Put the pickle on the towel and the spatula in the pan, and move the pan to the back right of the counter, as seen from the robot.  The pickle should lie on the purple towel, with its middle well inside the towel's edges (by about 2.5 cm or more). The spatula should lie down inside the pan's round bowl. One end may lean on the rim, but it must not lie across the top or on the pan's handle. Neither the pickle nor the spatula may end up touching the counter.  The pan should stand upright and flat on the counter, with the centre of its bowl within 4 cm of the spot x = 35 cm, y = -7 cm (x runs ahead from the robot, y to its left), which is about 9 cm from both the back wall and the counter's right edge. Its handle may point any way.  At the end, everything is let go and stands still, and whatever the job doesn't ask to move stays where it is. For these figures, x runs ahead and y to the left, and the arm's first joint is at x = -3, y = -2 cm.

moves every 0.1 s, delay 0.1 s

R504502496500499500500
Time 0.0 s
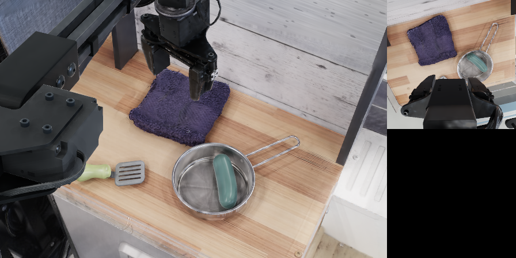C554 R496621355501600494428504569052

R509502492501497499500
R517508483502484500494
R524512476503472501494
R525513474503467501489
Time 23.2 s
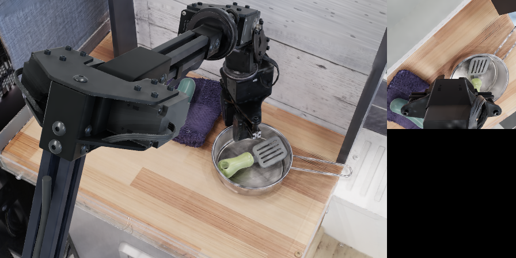C554 R515648358502599490468510594022

R499454501507499502527
R499450500511500503527
R500462497508500502518
R500474495504499500505
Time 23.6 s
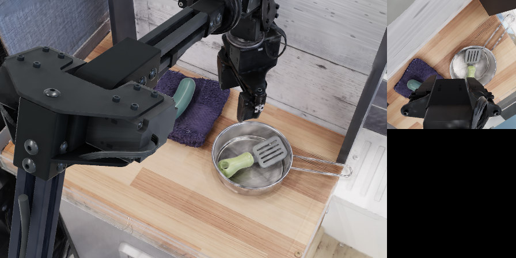C554 R514633359498600498469501595048

R499486497
R498492498
R499496498
R499496499
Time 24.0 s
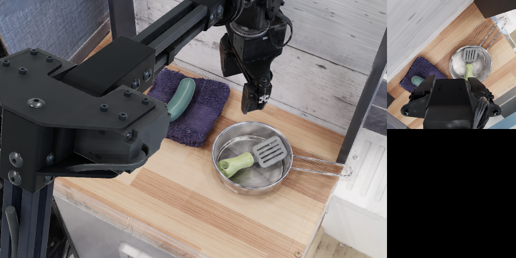C554 R515629359498600501470499595051

R499496499
R498496499
R499497499
R500498499
hold
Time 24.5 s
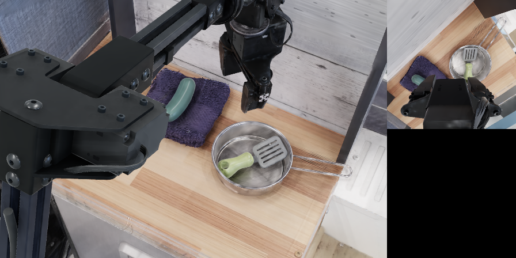C554 R515628358498600501469499595051

hold
hold
hold
hold
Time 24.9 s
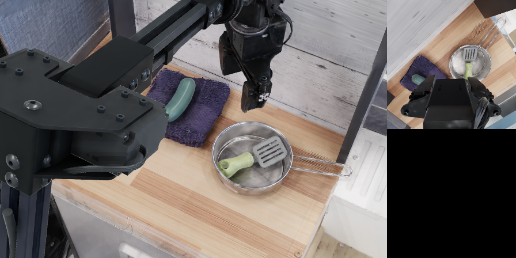C554 R514628358498600501469499595051

hold
hold
hold
hold
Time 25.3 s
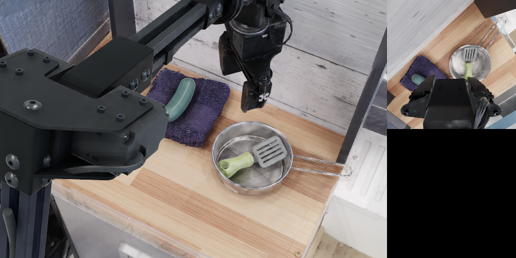C554 R514628358498600501468499595051

hold
hold
hold
hold
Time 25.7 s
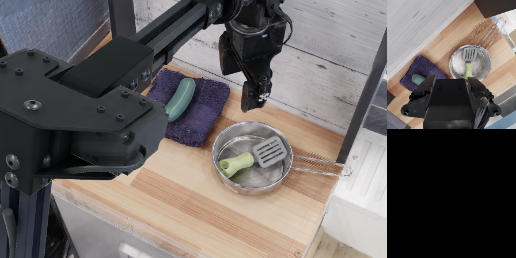C554 R514628358498600501468499595051

done
